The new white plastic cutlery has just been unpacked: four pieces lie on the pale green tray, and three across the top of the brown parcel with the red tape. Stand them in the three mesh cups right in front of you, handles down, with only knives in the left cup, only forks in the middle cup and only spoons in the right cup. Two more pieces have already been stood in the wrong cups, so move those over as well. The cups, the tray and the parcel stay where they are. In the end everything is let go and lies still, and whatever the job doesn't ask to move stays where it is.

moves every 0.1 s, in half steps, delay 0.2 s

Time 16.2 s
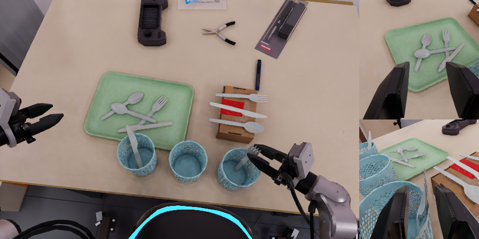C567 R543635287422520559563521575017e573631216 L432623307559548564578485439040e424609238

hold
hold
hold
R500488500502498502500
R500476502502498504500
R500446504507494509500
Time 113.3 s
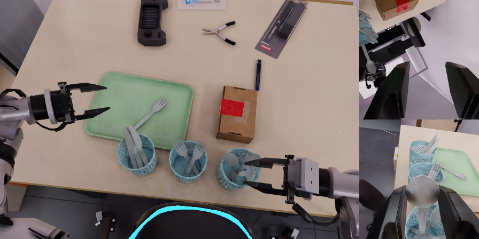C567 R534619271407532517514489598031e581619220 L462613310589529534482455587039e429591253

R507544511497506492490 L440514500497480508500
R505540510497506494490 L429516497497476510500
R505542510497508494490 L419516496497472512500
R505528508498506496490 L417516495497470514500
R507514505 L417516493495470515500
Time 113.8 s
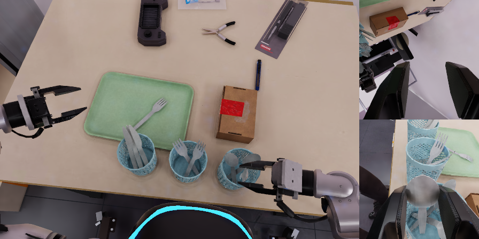C567 R534631272410541518516491598031e580620218 L448614310580535548470453583039e428591249

R507504505e504488500 L419516492495472513500
R504500504e506488497 L445512494497482508500
R504498504500502500514 L471510495496490504500
R502498504500502502513 L489508495
R504500504500502500510 L491510495496496502500
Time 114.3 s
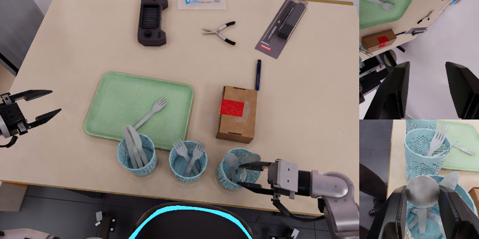C567 R535634272411542519517492598032e580619218 L434615309568541561461450577039e427591246

L492512497494498503500
L492512497
L492508497
L496506498
R508486497 L498504498
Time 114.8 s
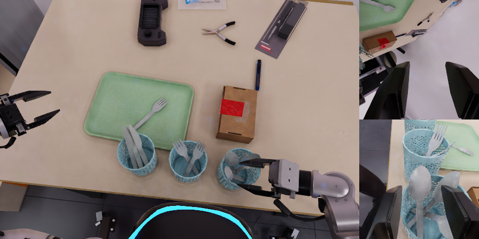C567 R535634273411542520518492598042e581619218 L433616309567542561461451578039e427591246

R516474496
R516474496
R514478499
R514480497
R514480497
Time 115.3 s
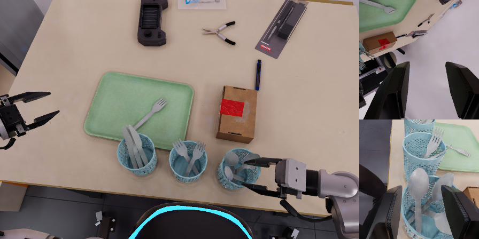C567 R537630273412542520518491598042e581617218 L433616309567543561460451578039e427591246

R512482497e505476493
R512484499e506476495
R510484499
R510482501
R508486499
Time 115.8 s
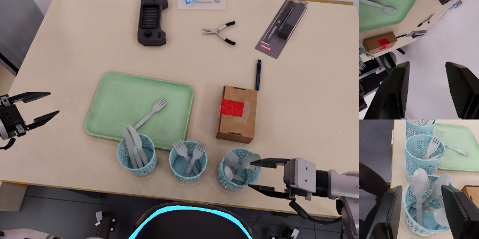C567 R539627272412543519518492598042e582613217 L433616309567543561460451578039e427591246

R506492499
R504496500
hold
hold
hold
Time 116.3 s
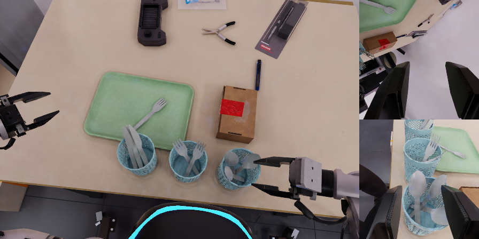C567 R540625272411542520518491598042e583612217 L433616309567543561460451578039e427591246

hold
hold
hold
R516502514502510498500 L505504510499494490500
R531504527504518496500 L510506517498490480500
R554506539505528491500 L515512527495484470500
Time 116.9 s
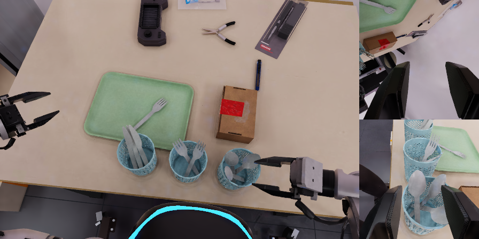C567 R541625272412542521519492598042e583612217 L433616309567542561460452578039e427591246

R567508547505534489500 L517514530494480466500
R552504535505526491500 L512510523495484474500
R556502532505526491500 L512510523495486474500
R564500534507528489500e502486498 L513512525495484470500
R557502530505524489500e502484500 L512512523495486474500
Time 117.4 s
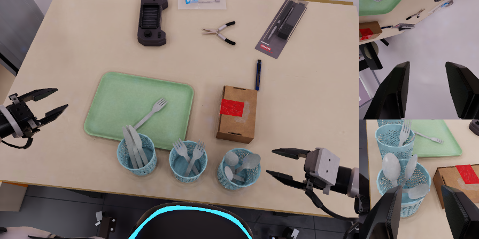C567 R551626279419545537536489593042e583612216 L435619314566532568443463573039e427592247

R561500530505524489500 L512510523495484474500
R569498529507528491500 L513510525493482473500
R565500525505526491500 L512510521493484475500
R569496523507526489500 L512510521493484475500
R575496522505526489500 L512512523493484473500
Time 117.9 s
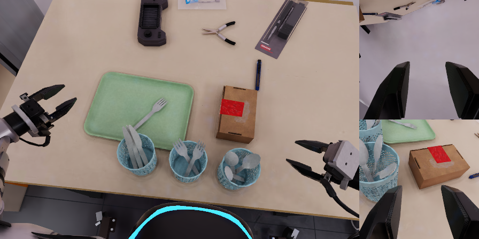C567 R565626285431549553553484583042e583610216 L437622319563522575428479567039e427594249

R573494521507524489500 L512510523493486475500
R574492516505526489500 L510510523493484475500
R580496514505526489500 L510508523493482473500
R576492512505526489500 L514508523493484475500
R547496507503516492500 L517508524493482471500
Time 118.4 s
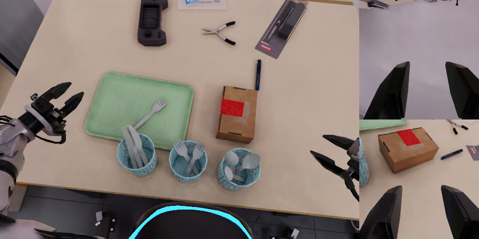C567 R580626289446551566567478571042e583609217 L439625323556516581418497558039e428595251

R518502502499506494500 L519510528491478467500
R504500502 L521512532490476463500
L519512530488476463500
L519510530488476463500
L519508530488474463500
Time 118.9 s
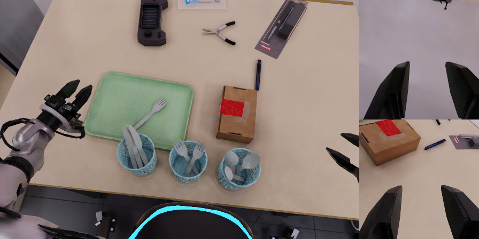C567 R587625290454552572572475565042e583608218 L442628329545511589412520542039e429597254

L523508530486474463500
L523508528486476463500
L525506528486476461500
L525502528488476463500
L527500527488476463500
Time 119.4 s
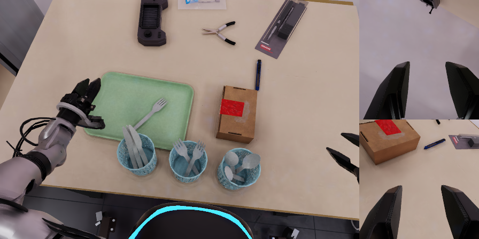C567 R588625290454552572572474565042e583608218 L445633335528512595414547519039e431599257

L527496525488476465500
L527494525486476465500e509512513
L529494523486476463500e509512513
L530494521486478463500
L534492521486478463500
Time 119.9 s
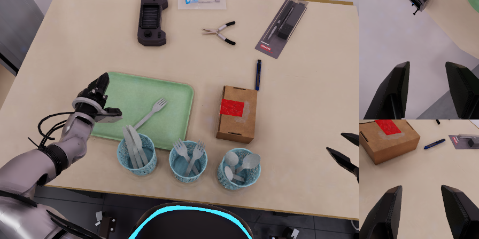C567 R588625290454552572572474565042e583608218 L449637339512520597428569494039e433601261

L532490519486478465500
L534488519486478465500
L532488515486478465500
L531488513484478465500
L535488508484478465500
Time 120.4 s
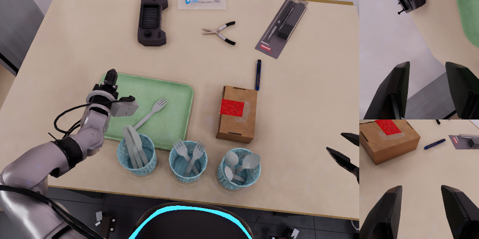C567 R588625290454552572572474565042e583608218 L454640342500534594451582470039e437603265

L537488508484478465500
L537488506484478465500
L537488506484480465500
L535486504484478465500
L536486502484478465500
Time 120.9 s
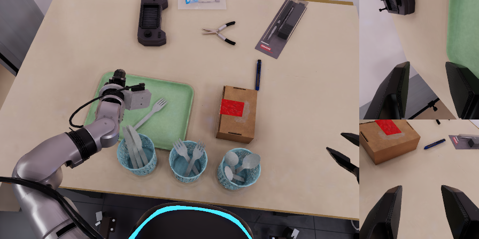C567 R588625290454552572572474565042e583608218 L460643342493550586479584449039e441604269

L540486500484480465500
L536486498484478465500
L540488498482480466500
L542488496482480466500
L540486496482480466500
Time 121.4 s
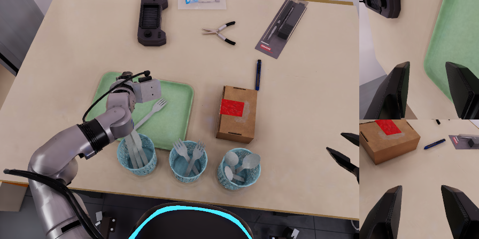C567 R588625290454552572572474565042e583608218 L467646341492567574510575434039e447605272

L538486494482480466500
L536486494483478468500
L537488492483480468500
L541492492480480466500
L537492492482480466500
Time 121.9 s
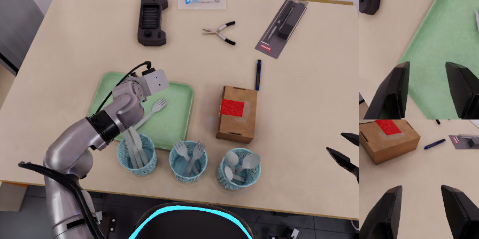C567 R588625290454552572572474565042e583608218 L473648337498580559539555426039e452605275

L541494492480480466500
L537494492481480468500
L540500494481482468500
L532500497485484471500
L526496501492488479500
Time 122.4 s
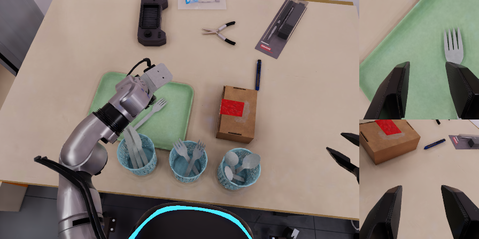C567 R588625290454552572572474565042e583608218 L480652333509590543563528428039e458606277

L523494504496492484500
L521496504497494488500
L519498504497496488500
L517498504499496490500
L519498506499498490500
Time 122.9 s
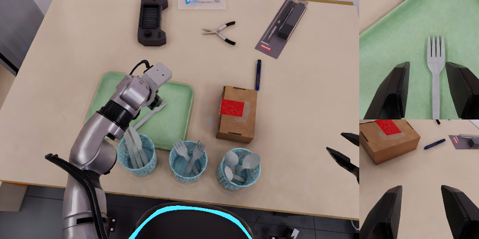C567 R588625290454552572572474565042e583608218 L483655332518592535574511433039e462607278

L519500504499498490500
L517496506499500494500
L513488509
L511486507506504499500
L511480511508506501500
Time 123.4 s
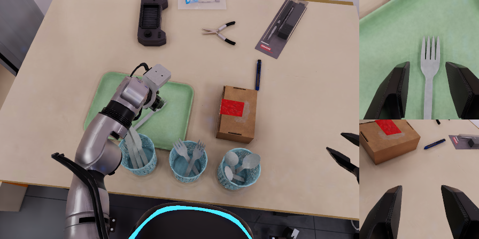C567 R587625290454552572572474565042e583608218 L485658331522592531577502437039e464608278

L511480511508506501500
L509482509506504501500
L507486507506504501500
L505488506
L502492504
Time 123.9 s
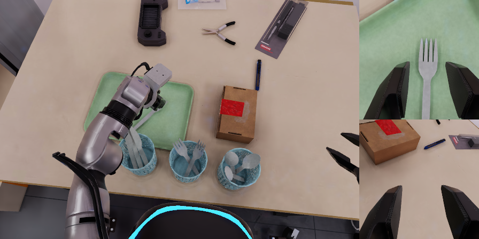C567 R587625290454552572572474565042e583608218 L486657331523592532577503436039e464608278

L498496502
hold
hold
hold
hold
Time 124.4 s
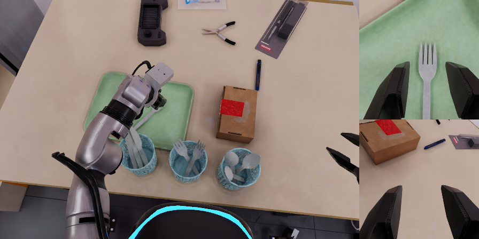C567 R587625290454552572572474565042e583608218 L486656332523591533576504435039e464608278

L504524504501500492500
L509548509504500483500
L511558511506502481500
L509552509505502485500
L507534507503502492500
L502526502
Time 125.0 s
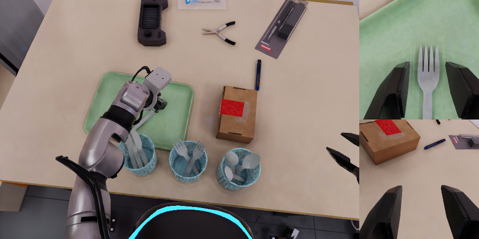C567 R587625290454552572572474565042e583608218 L487663333530589535576500435039e464611277

L500516498
L502512496
L501512494
L501512494
L501512492498500502461
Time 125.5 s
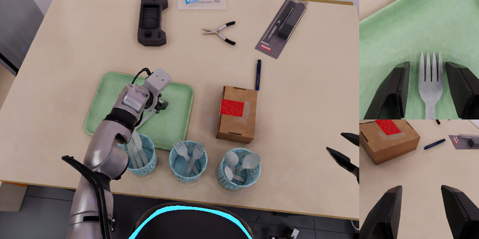C567 R587625290454552572572474565042e583608218 L488666335533587537576499435039e466613277

L501512492498500502461
L499510492496500502475
L497512492496498500478
L495512492496498500478
L499510494498500500478
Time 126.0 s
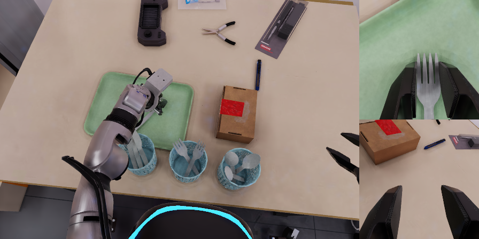C567 R587625290454552572572474565042e583608218 L489666335533587538575500434023e466613277

L495492492
L493472491
L497452488
L502432496
L506444501
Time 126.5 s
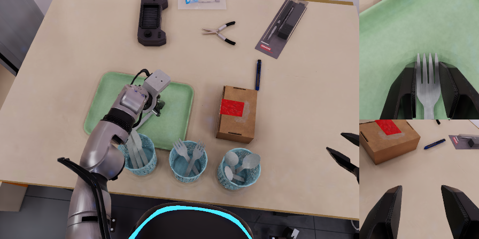C567 R587625290454552572572474565042e583608218 L486665333531588535576499435023e464613277

L513462505504502496490
L511476509506502497490
L509478511506502497490
L509478511506502497490
L509478511506502497490
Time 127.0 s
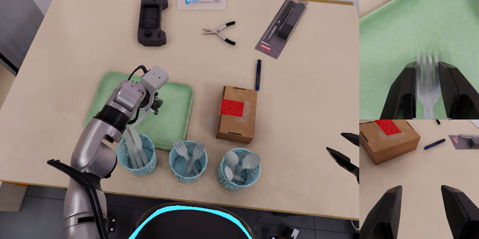C567 R587625290454552572572474565042e583608218 L486660331530589534577499436023e460611277

L507484507506502497490
L504490504
L504494504
hold
hold
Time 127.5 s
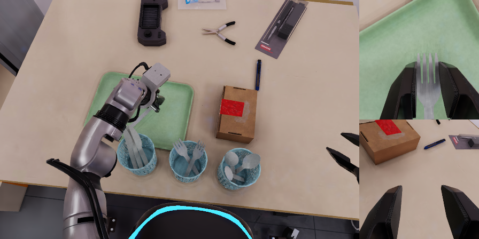C567 R587625290454552572572474565042e583608218 L487657333532588536576499434023e461610277

hold
hold
L512490499505504491490
L524478500510510485490
L540458496518516476490
L550446495523520469490
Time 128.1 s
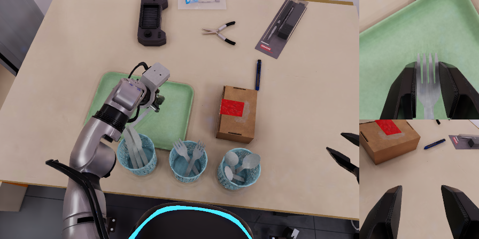C567 R587625290454552572572474565042e583608218 L488656333534586537575499434023e459611276

L557436488527522467490
L555432486529520467490
L558424480531522467490
L554422478531520465490
L549420473531518467490
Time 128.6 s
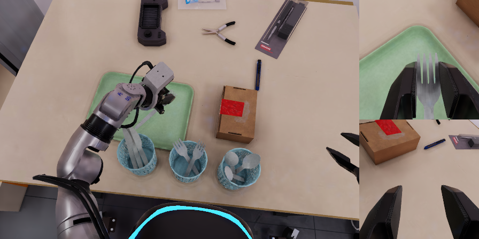C567 R587625290454552572572474565042e583608218 L497646330556571544565496424023e452614273

L551416469532518464490
L546416461533518466490
L544412459534516464490
L539410454534514464490
L537410450532514464490
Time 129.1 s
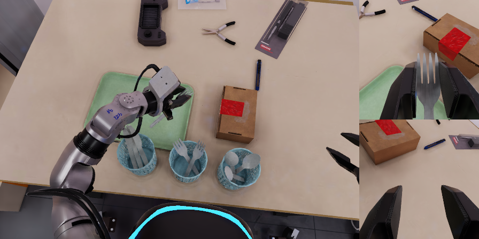C567 R587625290454552572572474565042e583608218 L508632324576545547553499415023e447619268

L534412442532514464490
L532414438532514462490
L527420433530512463490
L523418429530512461490
L514428424526512463490
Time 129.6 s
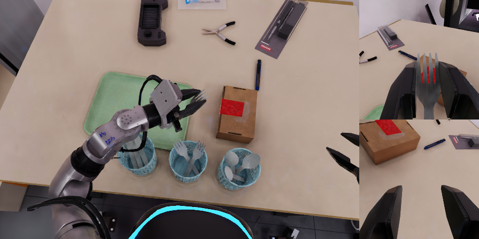C567 R587625290454552572572474565042e583608218 L516615312588513545544507411023e445625263

L508438423525512465490
L504454437517508472490e507534469
L495476434514508476490e502538458
L488492427510506479490
L486500423510508481490
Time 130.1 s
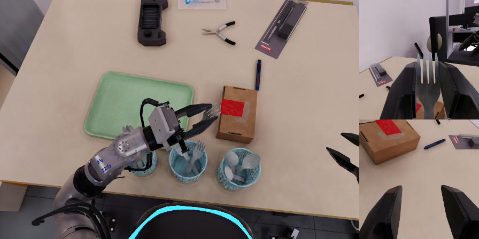C567 R587625290454552572572474565042e583608218 L519603297591484537539511409023e445632256

L487522435508504485490
L487548449503500494490
L487562457500496498490
L491566469504494504490
L490572479505492506490
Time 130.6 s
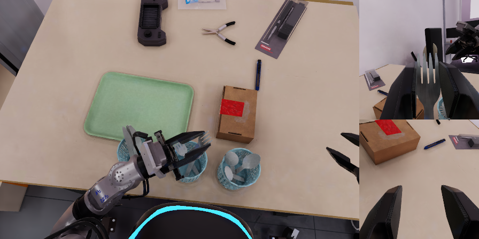C567 R587625290454552572572474565042e583608218 L515609285590474536540510409023e443639241

L491580487505490510490
L493572489505490510490
L497564490505492508490
L499540492502496504490
L501520492
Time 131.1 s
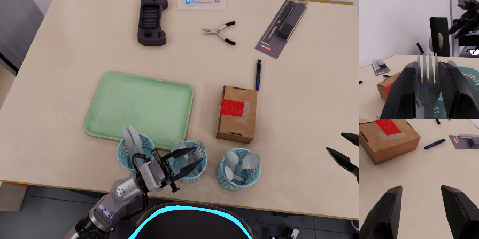C567 R587625290454552572572474565042e583608218 L513624282588478542546516413023e443641229

L503506490498502500514
L503504490498502498513
L503504490496502498511
L503504490
L503504494
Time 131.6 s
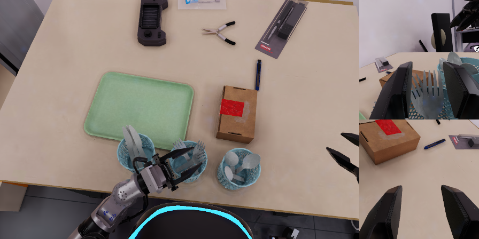C567 R587625290454552572572474565042e583608218 L512628282588478543547519414034e444641227

L502502496
hold
L489490493
L477480488
L460464484
